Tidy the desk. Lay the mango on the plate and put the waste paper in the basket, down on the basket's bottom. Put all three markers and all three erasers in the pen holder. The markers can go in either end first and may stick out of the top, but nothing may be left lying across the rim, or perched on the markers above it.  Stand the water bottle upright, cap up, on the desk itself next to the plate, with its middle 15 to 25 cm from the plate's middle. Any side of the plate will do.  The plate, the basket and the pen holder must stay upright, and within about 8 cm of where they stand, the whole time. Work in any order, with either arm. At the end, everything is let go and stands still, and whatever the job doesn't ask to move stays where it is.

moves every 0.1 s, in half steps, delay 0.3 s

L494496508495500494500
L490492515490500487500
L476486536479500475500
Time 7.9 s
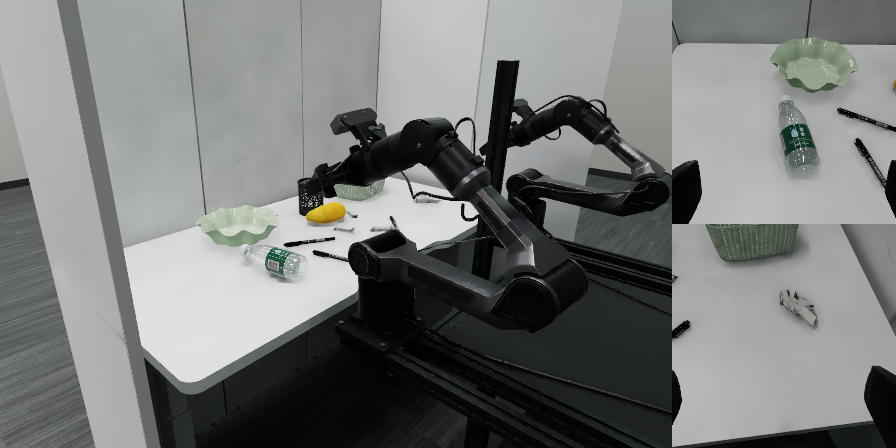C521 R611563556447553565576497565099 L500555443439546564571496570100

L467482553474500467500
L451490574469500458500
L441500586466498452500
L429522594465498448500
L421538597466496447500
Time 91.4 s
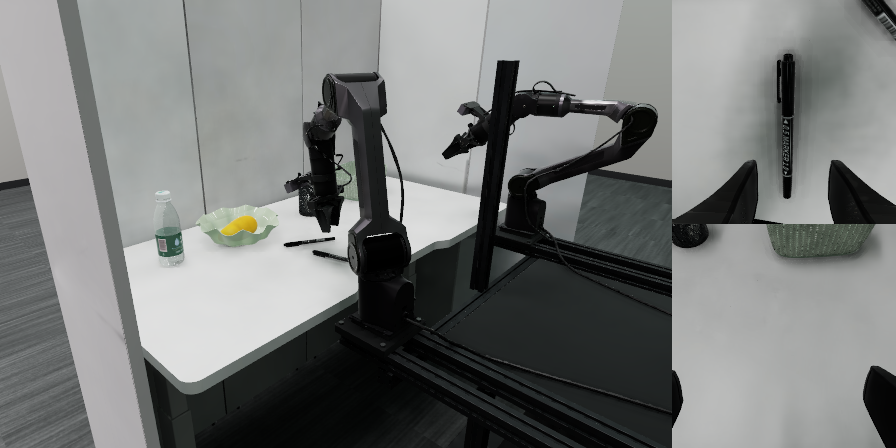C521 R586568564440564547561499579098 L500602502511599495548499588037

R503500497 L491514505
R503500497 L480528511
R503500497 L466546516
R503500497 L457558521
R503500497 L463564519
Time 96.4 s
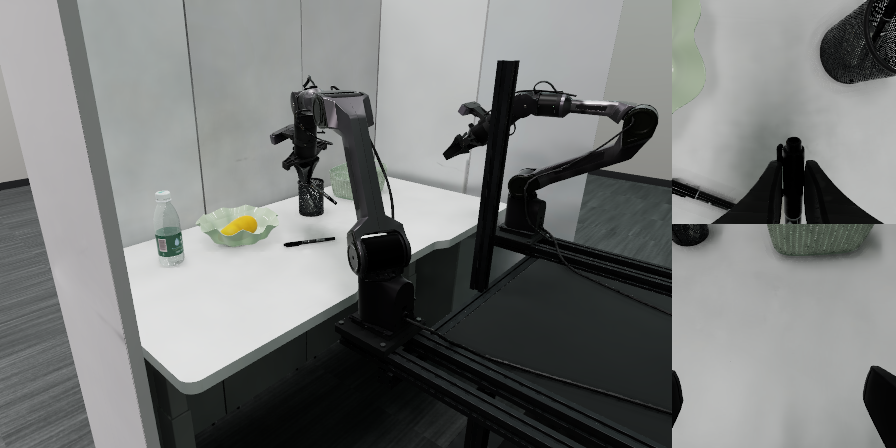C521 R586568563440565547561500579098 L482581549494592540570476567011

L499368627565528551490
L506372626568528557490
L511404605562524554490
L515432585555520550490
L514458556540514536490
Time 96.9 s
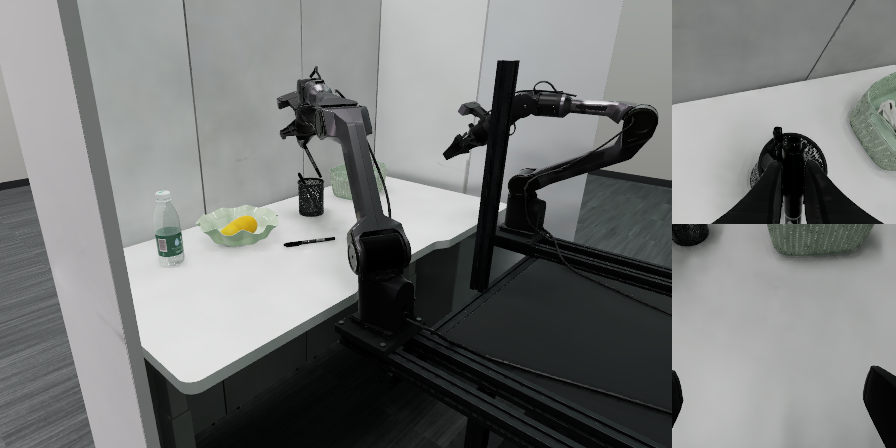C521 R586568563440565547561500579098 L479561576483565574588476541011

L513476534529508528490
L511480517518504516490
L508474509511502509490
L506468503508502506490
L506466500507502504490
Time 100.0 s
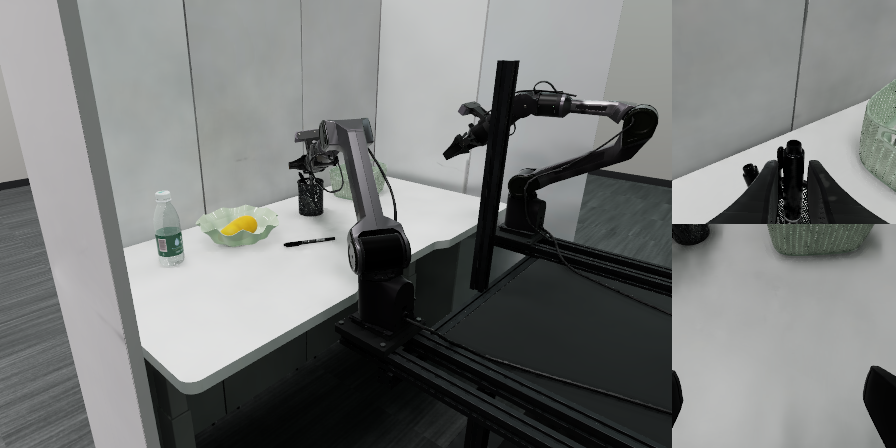C521 R586568563440565547561500579098 L483584588479535591597493524020

L505472506506502503500
L505472506
L507474504
L507474504
L505474506
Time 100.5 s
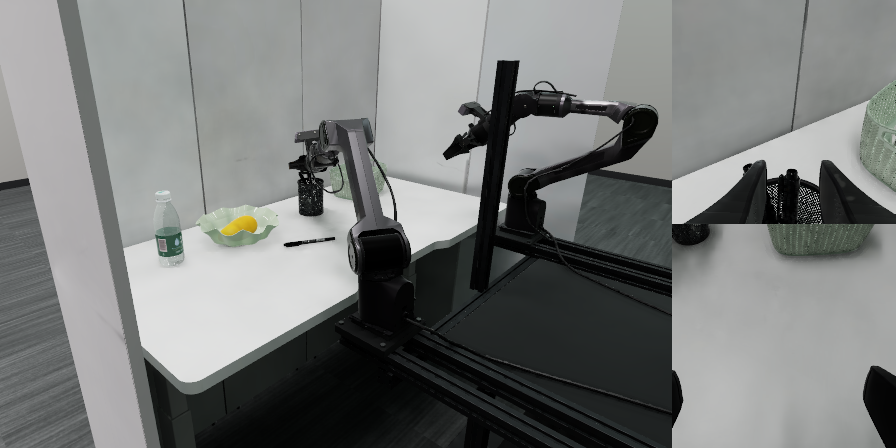C521 R586568563440565547561500579098 L483584588479534592597494524027

L505472506
L505472506
L505472506
L505472506
L505472506
L505472506
L505472506
L504474504
L504476504
L503474506
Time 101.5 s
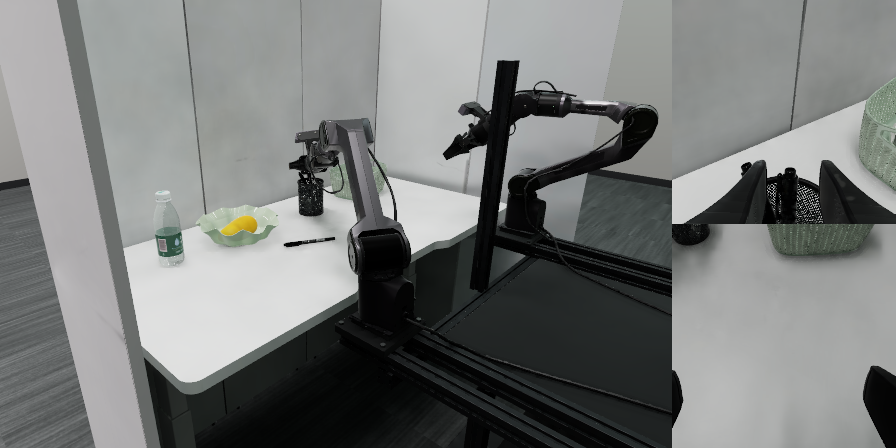C521 R586568563440565547561500579098 L484584588480535592597494524027

L503474506
L504474504
L504476504
L504476504
L503476503
L501476504
L501476504
L503476503
L506464492
L508452479
L513430458
L516410444504500502500
L521424420482510519500
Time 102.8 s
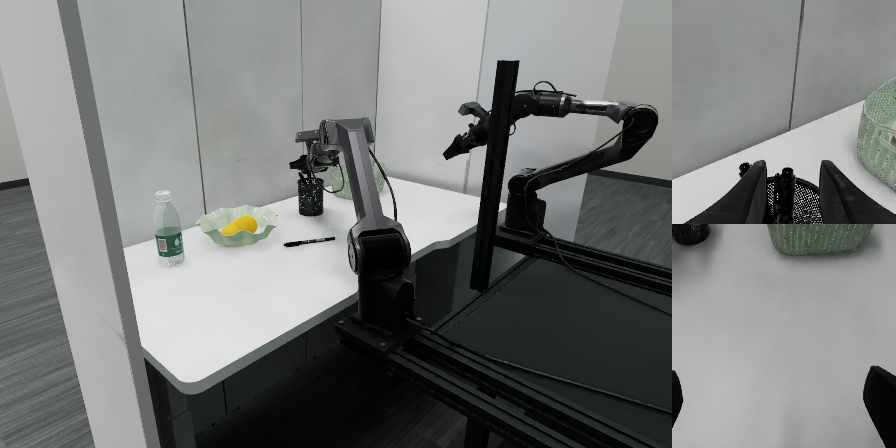C521 R586568563440565547561500579098 L484583588480535592597494524027

L527446403461518534500
L525508402438532551500
L521562409423542559500
L518598414416552560506
L514610416414554554506
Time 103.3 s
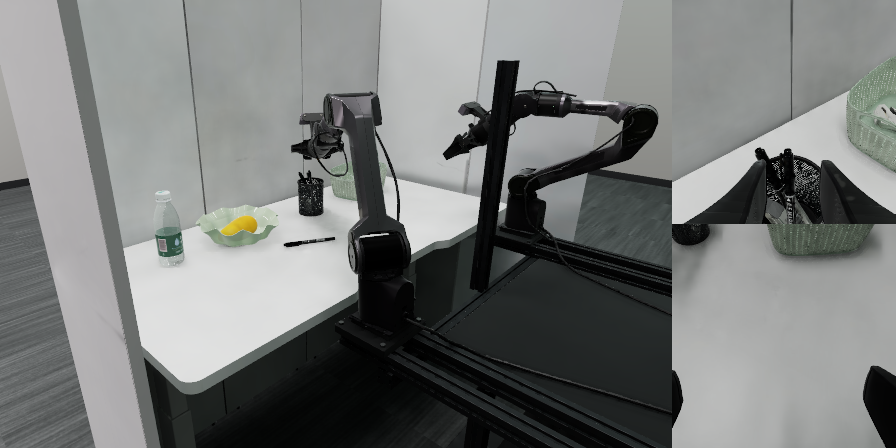C521 R586568563440565547561500579098 L487571573481543588598507518027

L508604410414562551505
L504598408415566547500
L503586401414572540500
L502574394414576534500
L502554388419574525500
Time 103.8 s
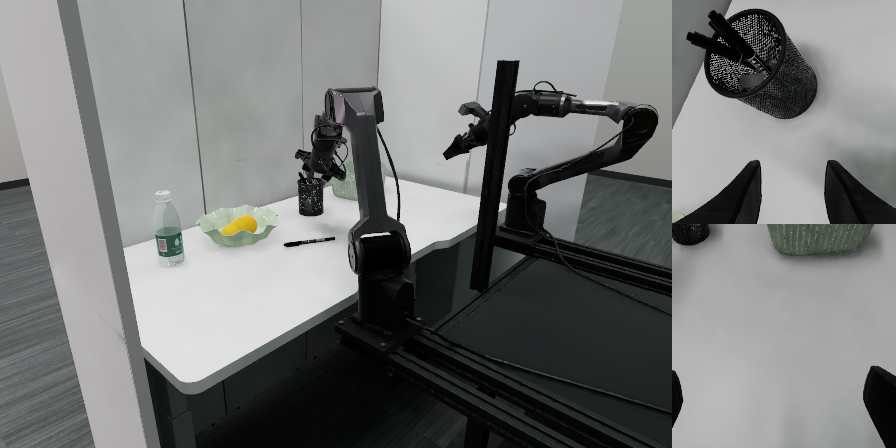C521 R586568563440565547561500579098 L490590555486580558585540466033

L502536385423572518500
L503516404437556510500
L501502422452544504500
L501496455472526502500
L501496477484514501500
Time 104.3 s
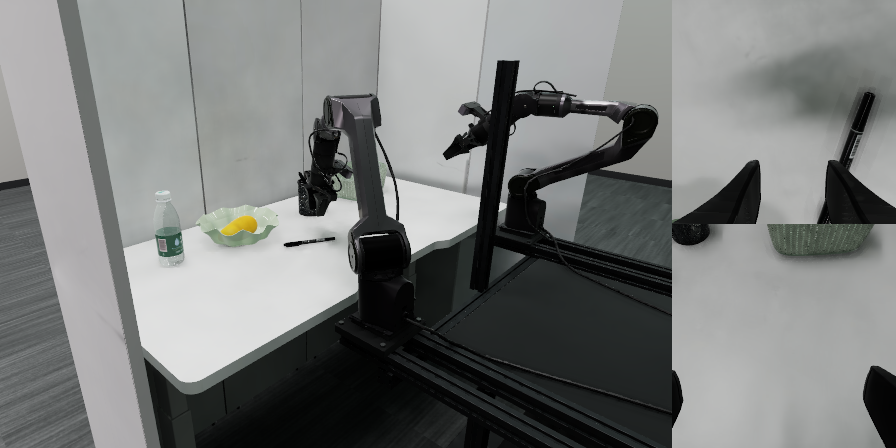C521 R586568563440565547561500579098 L491603534488598514546518413034

L500496489493504501500
L500496494
L500496494
L500496494
L502496496
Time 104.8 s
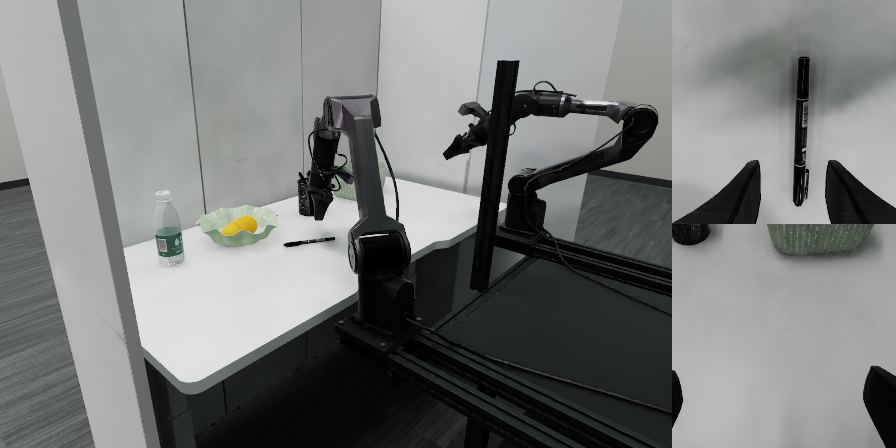C521 R586568563440565547561500579098 L491604527488599501533505406034

L502496496
L500496494
L502496493
L502496496
L500496494
L500496494
L517512500494502500500
L534530504493502498500
L542552507492500500500
L541566508492500500500
L524570505
L508566500
L500554497
L499542496
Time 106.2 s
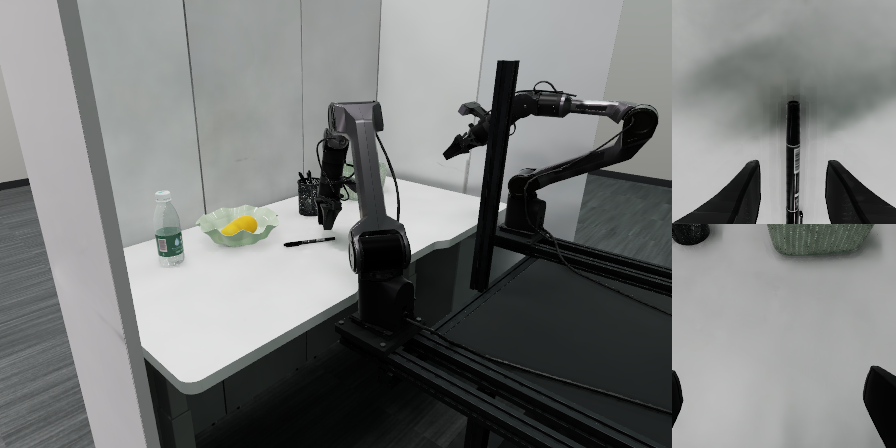C521 R586568563440565547561500579098 L497612528488599497532501405034

L499524496497498500466
L497510494497498500466
L499506490496498501481
L500504486494498500493
L500504486494498500493
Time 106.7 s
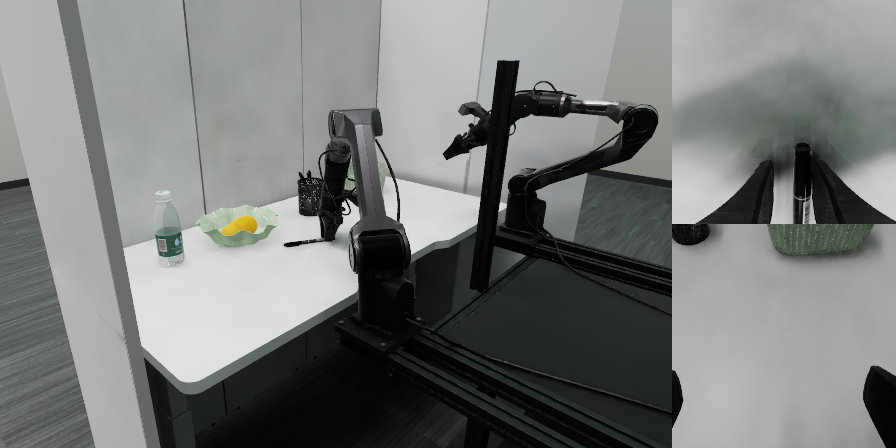C521 R586568563440565547561500579098 L498620530488599499532503405014

L499504484494498500493
L499504484494498500493
L500504486494500500493
L500504486494500500493
L500504486494500500493
L499504484494500500493
L499504484494500500493
L499504487494500500493
L499504487494500500493
L499504487494500500493
L499504487494500500493
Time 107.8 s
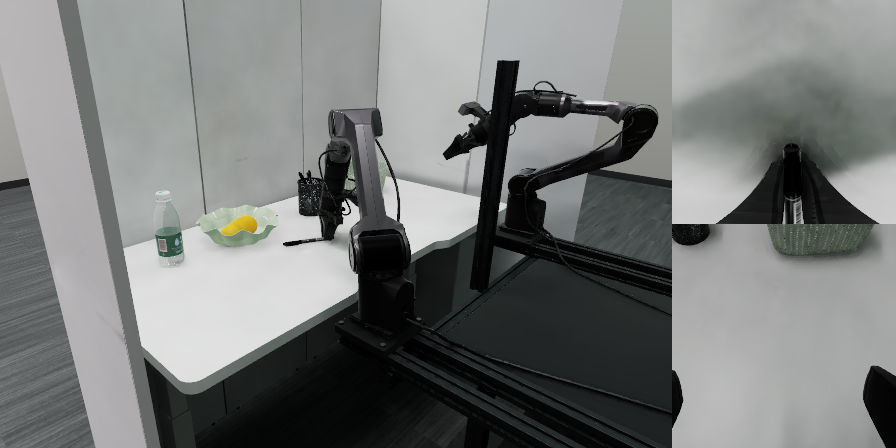C521 R586568563440565547561500579098 L498620530488599500532504405008

L499504487494500500493
L500484486494500500493
L500466486494498500493
L500428497501498501493
L500394514513498502493
L497356547532490502493
L495334573547482500493
L492330599558468497493
L491332613564456492493
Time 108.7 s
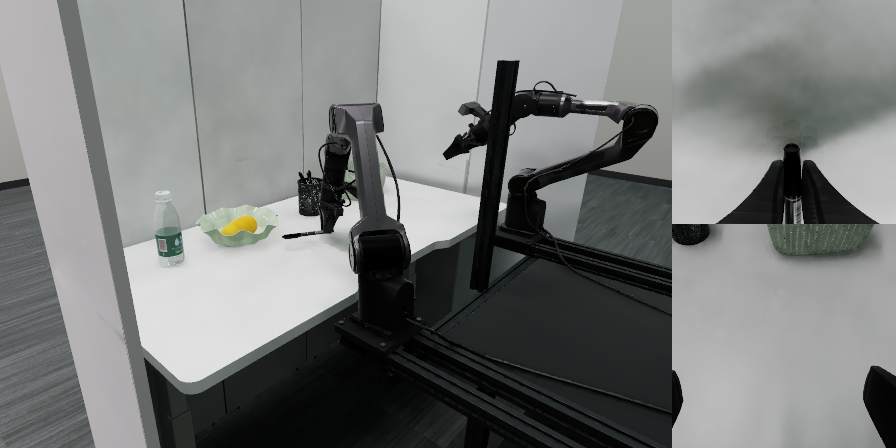C521 R586568563440565547561500579098 L497612528487599499533503406008

L487344623570444484493
L482354627573438475493
L477368629576434467493
L474382635579434461493
L469396631581434451493
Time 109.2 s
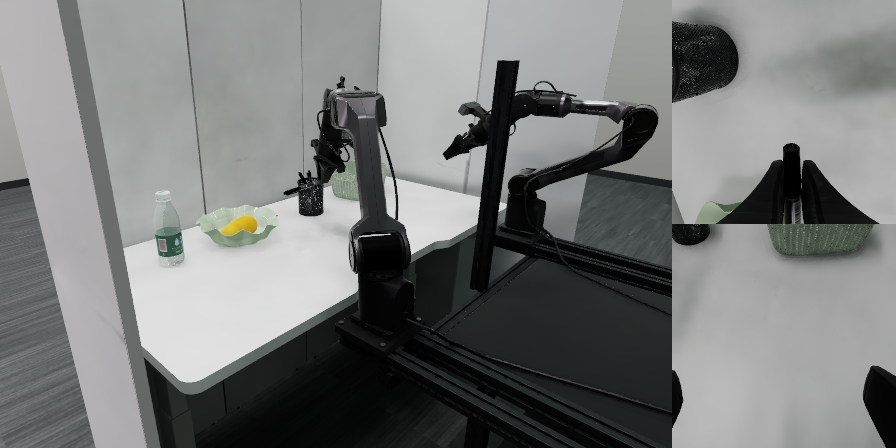C521 R586568563440565547561500579098 L495581549485593533556535425008

L467402628584436446493
L464410616587440437493
L462414608590444435493
L465428585585454439493
L468438566578462443493
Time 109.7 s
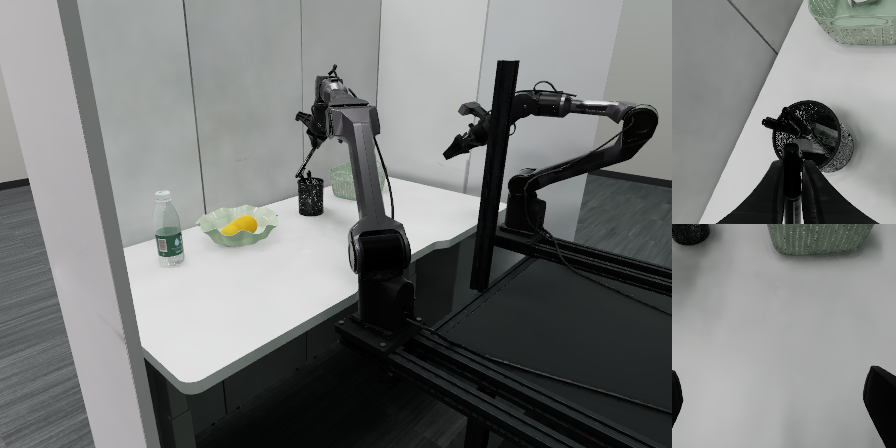C521 R586568563440565547561500579098 L489564575484571568590539481008

L476454539561474456493
L482464522549482467493
L488468511532490481493
L493462504521494491493
L496454501516498496493
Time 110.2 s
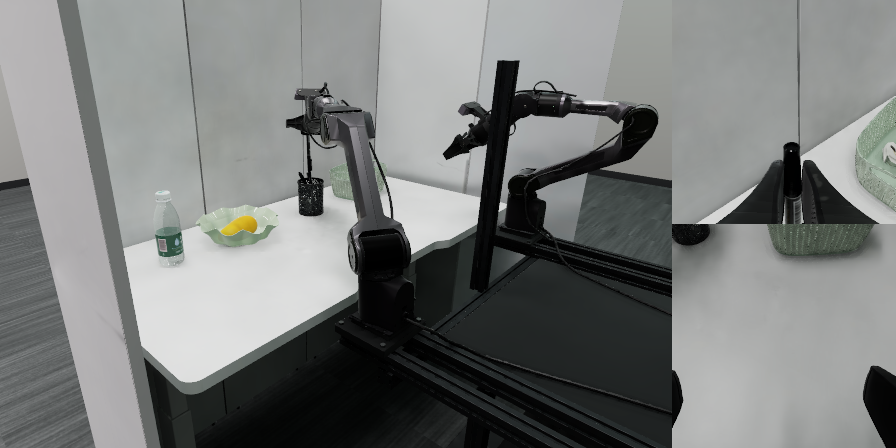C521 R586568563440565547561500579098 L482558589480541589598503521008

L499456501513498499493
L497456500511498500493
L497456500511498500493
L499456501511500500493
L499456501511500500493
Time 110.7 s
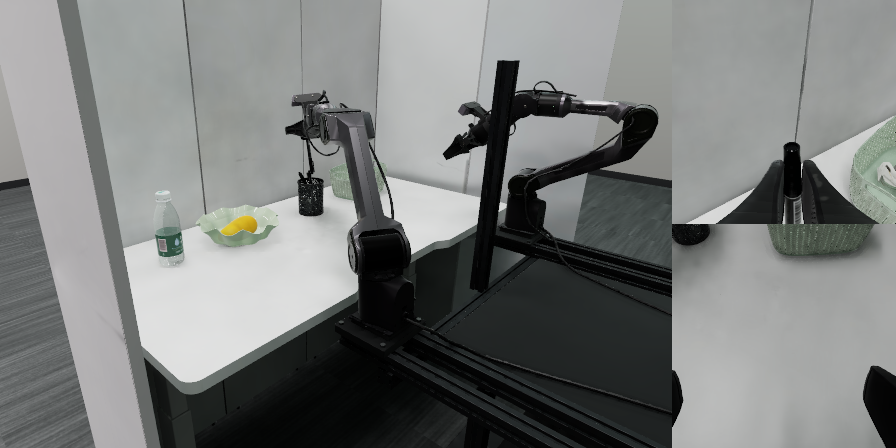C521 R586568563440565547561500579098 L482560590479536591597495524008

L499456501511500503493
L497456500511500500493
L497456500511500500493
L497456500511500500493
L497456500511498503493
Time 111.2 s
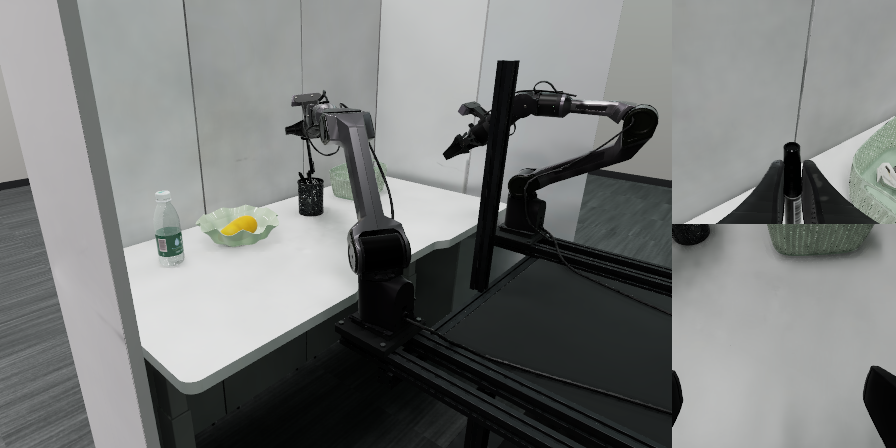C521 R586568563440565547561500579098 L482560590479536591597494524008

L500500500500500500493
hold
L501492501
L501486501
L500484503
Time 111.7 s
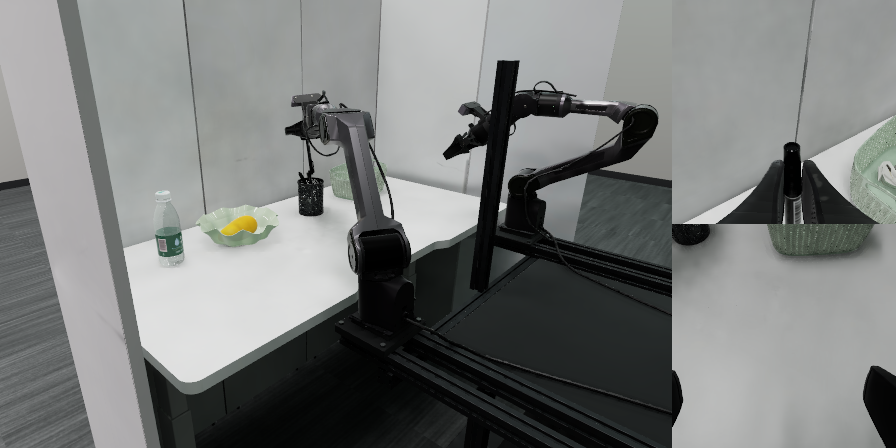C521 R586568563440565547561500579098 L482560589479537591597495524008

L500484503
L501488504510500502493
L503494506516498502493
L505514506518498502493
L508524503520500501493
L513532499516502502493
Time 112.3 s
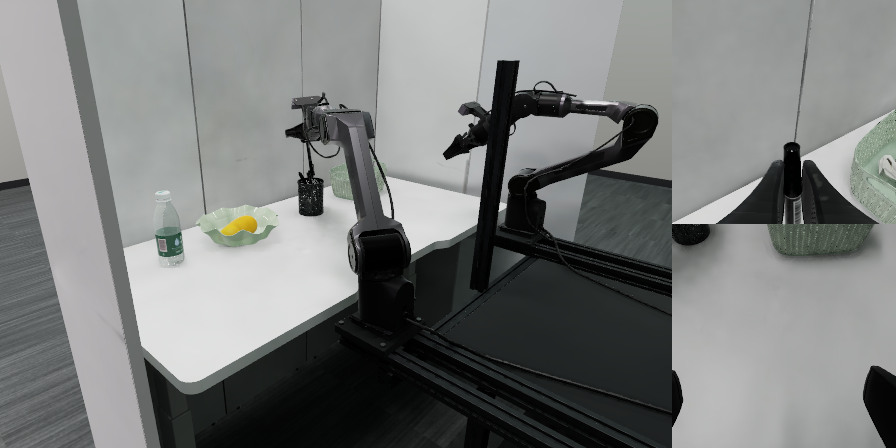C521 R586568563440565547561500579098 L482563589479538590597495524008

L514536498513502502493
L513530499513500502493
L511526500513500502493
L510516502511500500493
L507508502508500500493
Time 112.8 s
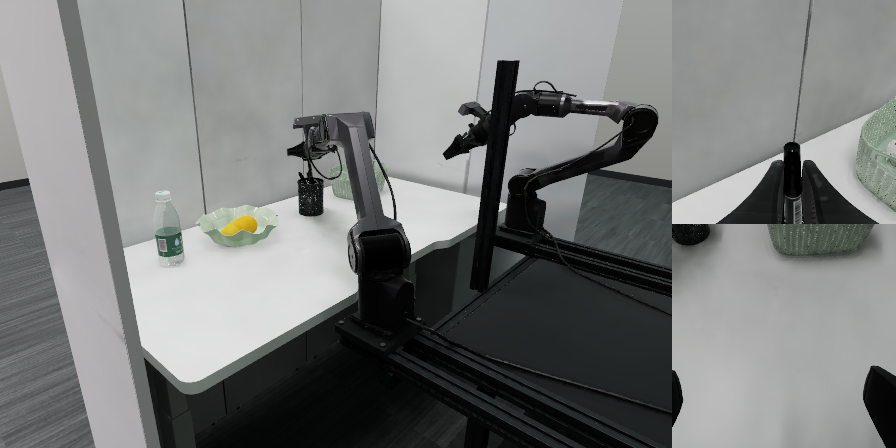C521 R586568563440565547561500579098 L483575588479534592597494524008

L507494504508500500521
L505482506510500502521
L504478507510500502515
L504478507508500500500
L504478507508500500500
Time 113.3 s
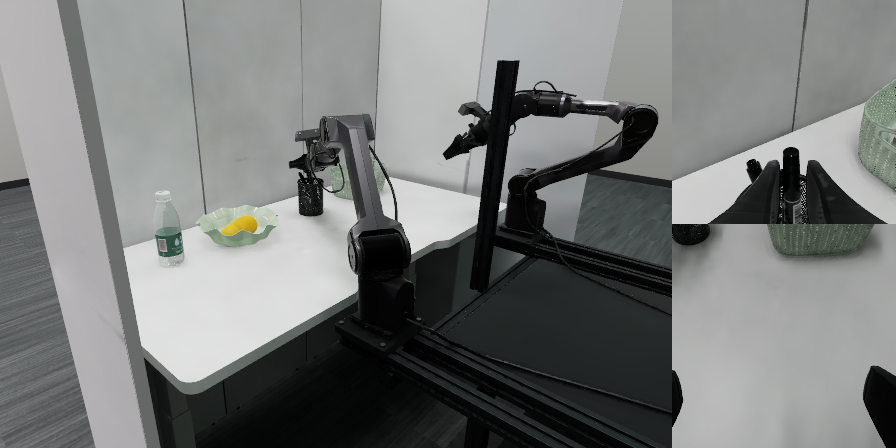C521 R586568563440565547561500579098 L484582586479533592597494524019

L504478507508500500500
L504478507507500499500
L504480507507500499500
L504480507506500500500
L504480507507500502500
L504480507507500502500
L504480507507500499500
L504480507507500499500
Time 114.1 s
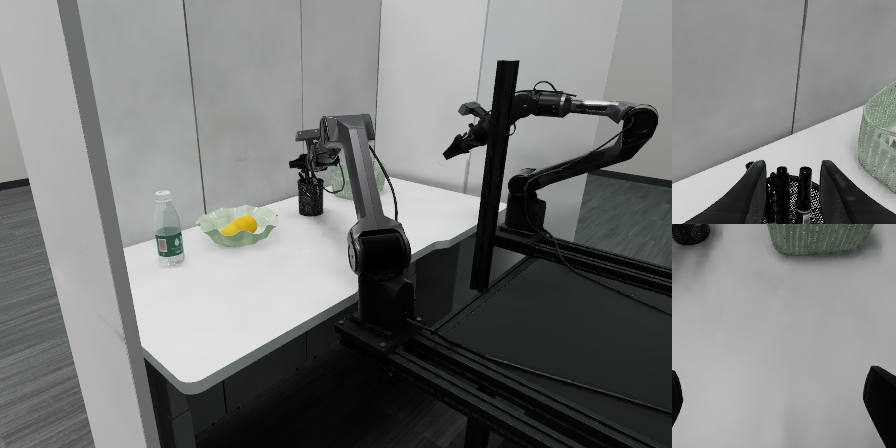C521 R586568563440565547561500579098 L484582586479532592597494524027

L504480507507500499500
L503480506507500499500
L503480506507500499500
L504480507506500500500
L503480506507500502500
L503480506507500502500
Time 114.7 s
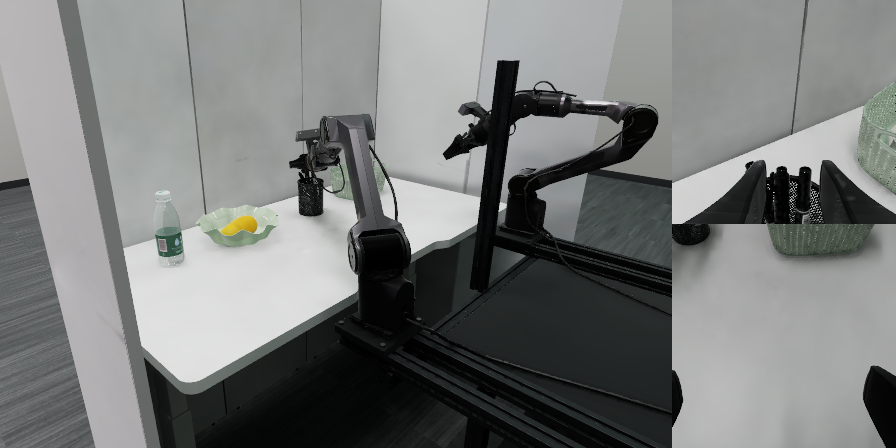C521 R586568563440565547561500579098 L484582586479532592597494525027

L504480507507500502500
L504478507507500502500
L503478506507500499500
L506468495507500499500
L509456483506502500500
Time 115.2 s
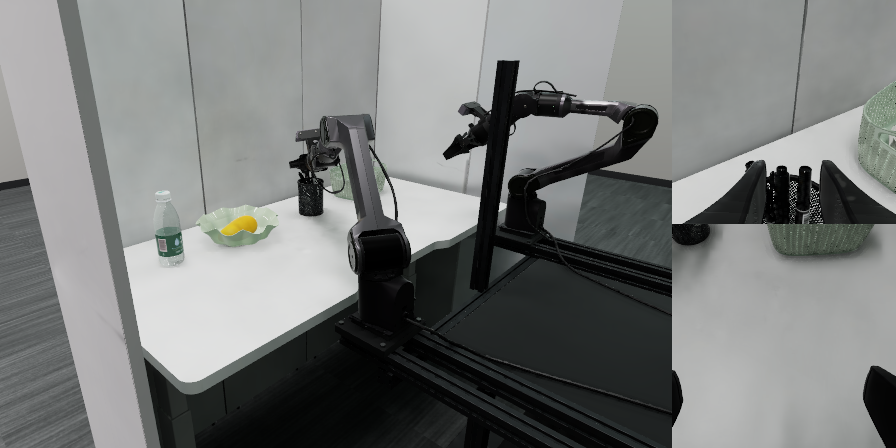C521 R586568563440565547561500579098 L484582586479532592597494524027

L510432463507500502500
L510404449510500502500
L495384428508496503500
L478374410507492502500
L461378386501488501536
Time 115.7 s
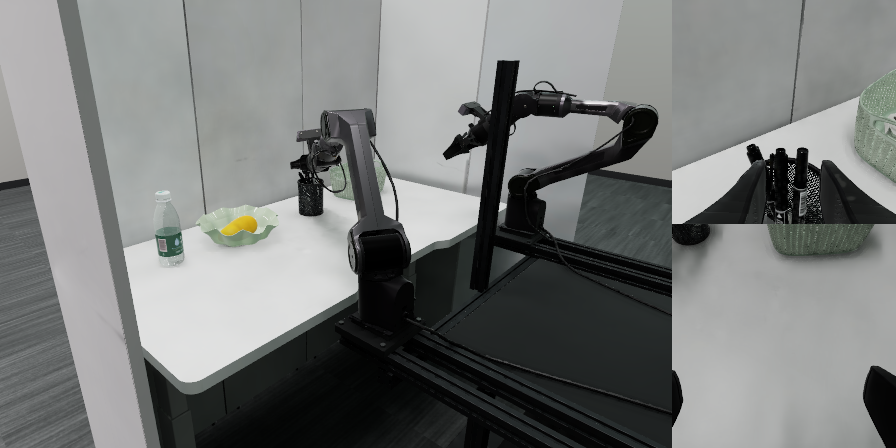C521 R586568563440565547561500579098 L485581581479535591597494524027

L447388368497484500536
L446404356493482498540
L453416349493482498539
L463432342492482497527
L472442339490482498510
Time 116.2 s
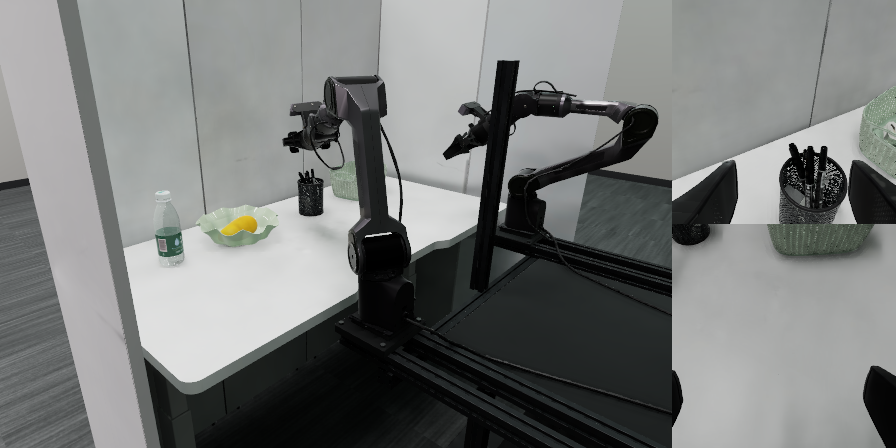C521 R586568563440565547561500579098 L480561559474537589595495530065

L482456335490482498500
L489466331490482498500
L502482330489480497500
L510492331489482497500
L520508335489480494500
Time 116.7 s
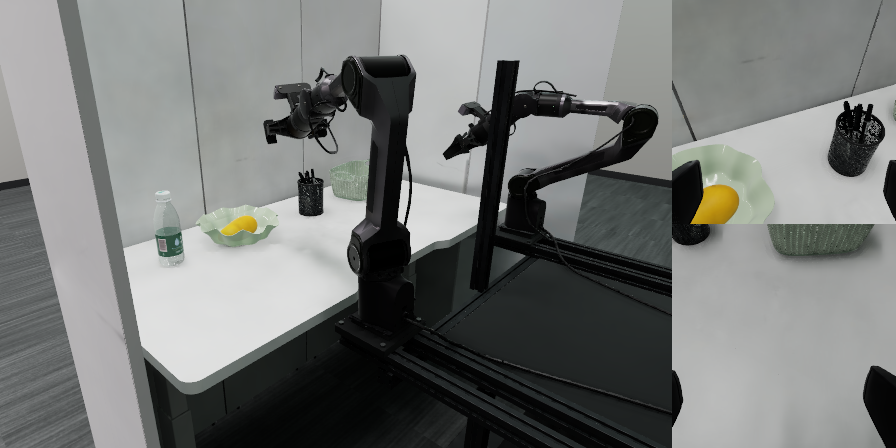C521 R586568563440565547561500579098 L474550525464546581591497542098

L529520338489482497500
L540536344489482494500
L547546349490482493500
L550556367490484493500
L553562384492486494500
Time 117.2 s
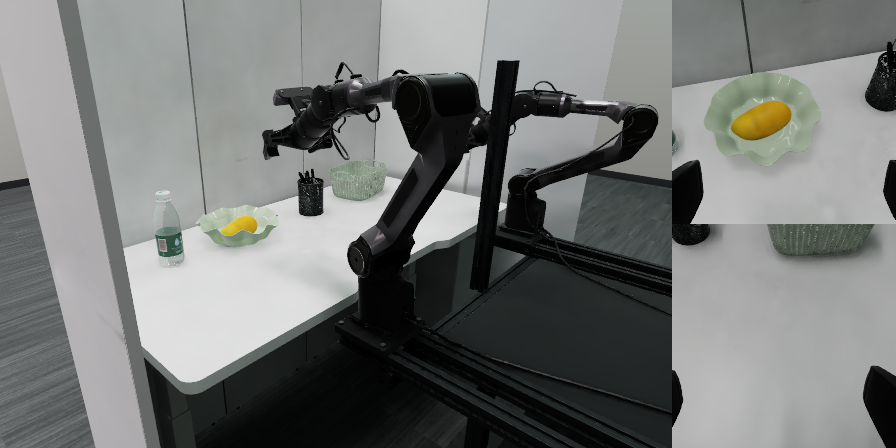C521 R586568563440565547561500579098 L477553489455555570584499554098

L543552415496490496500
L534540440497492497500
L518516472
L507498490
L500488500
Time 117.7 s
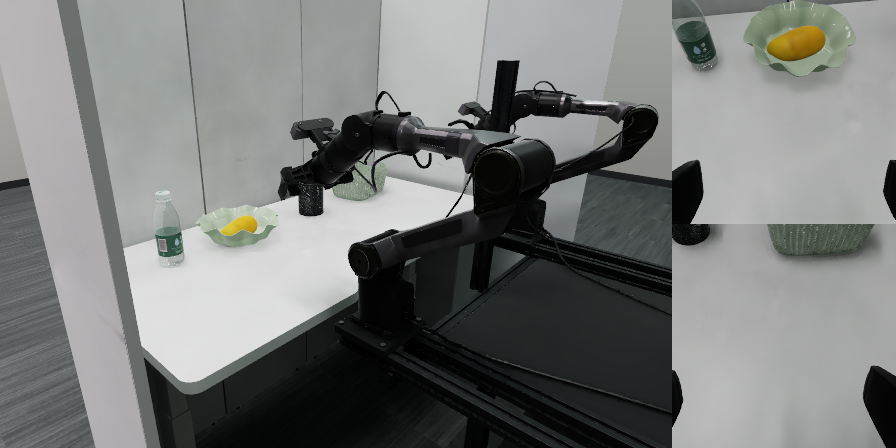C521 R586568563440565547561500579098 L487566463450562560577501563098

L500486503
L500486503
L500486503
L500486503
L501486504
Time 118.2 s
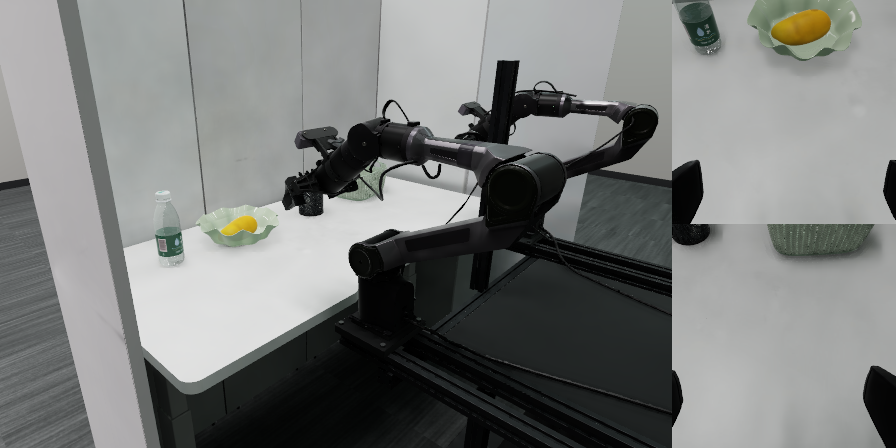C521 R586568563440565547561500579098 L489568460450564559577501564098

L501486504
L498486504
L498486504
L498486504
L498486504
L497486503
L497486503
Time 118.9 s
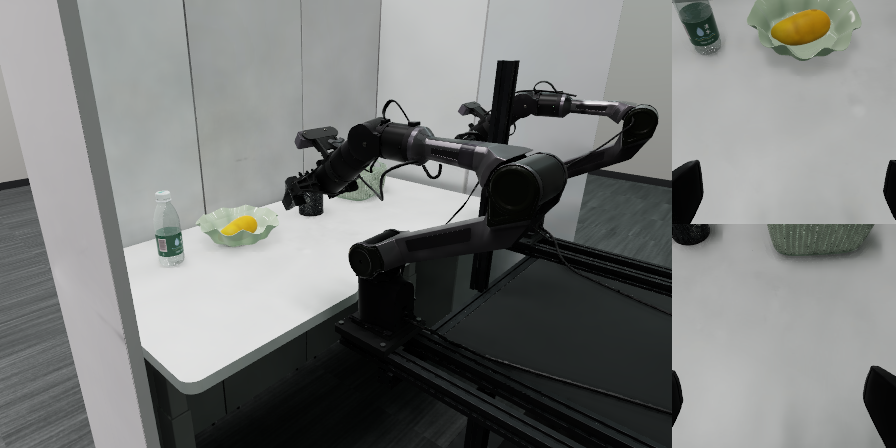C521 R586568563440565547561500579098 L489568460450564559577500564098

L497486503
L497486503
L498486504
L498486504
L498486504
L497486503
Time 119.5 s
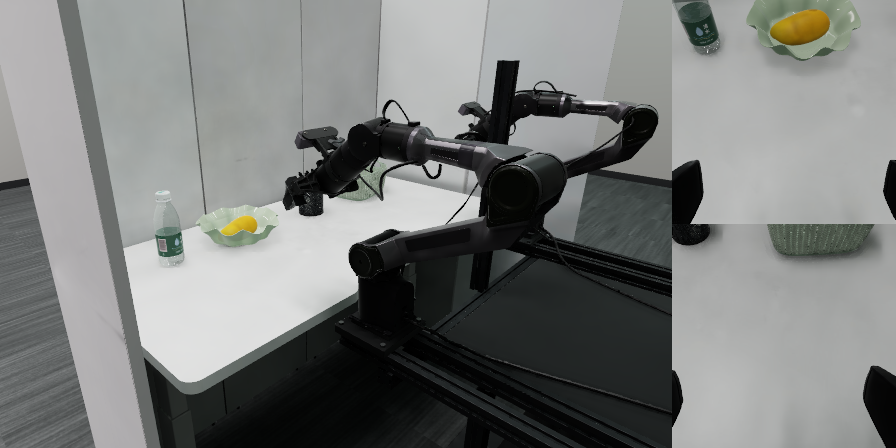C521 R586568563440565547561500579098 L489568460450564559577500564098

L497486503
L498486504
L497486503
L497486503
L497486503
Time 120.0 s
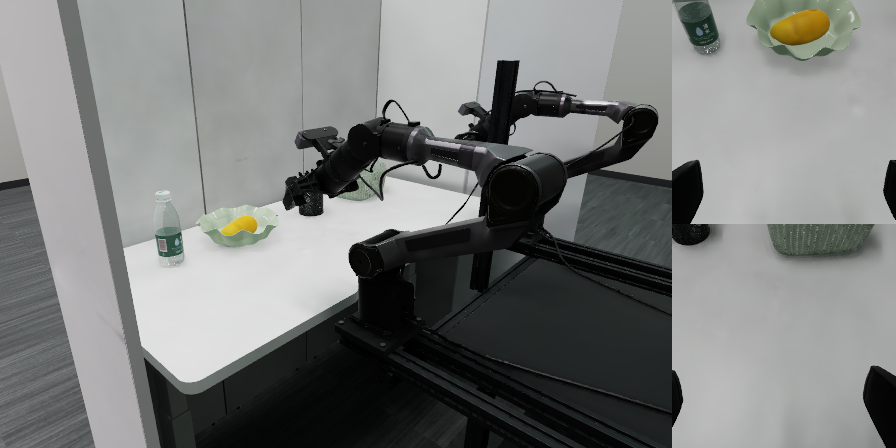C521 R586568563440565547561500579098 L489568460450564559577500564098

done
